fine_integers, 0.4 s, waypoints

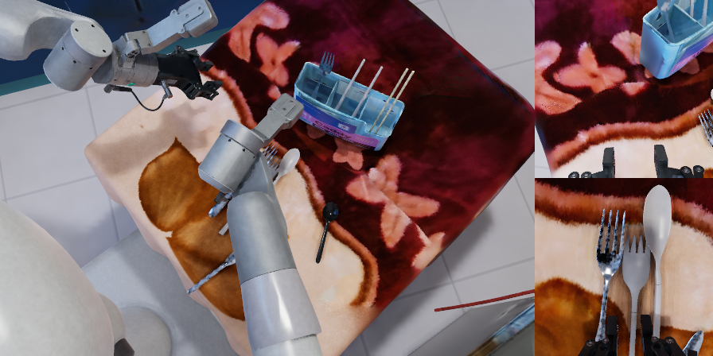R 372 59 60, 18 8 -98, 33 -94 -1, 18. L 409 224 170, 66 -13 -74, -20 -98 0, 32. Camera 218 -186 1020, 18 23 -96, 79 -61 0
37238,5871,6045,-30381,-5138,-2897,1828,40899,22444,17021,28537,-2942,10988,3250

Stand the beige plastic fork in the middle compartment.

36905,5606,5571,-30579,-5401,-2379,1778,40885,22460,17016,28541,-2933,11000,3318
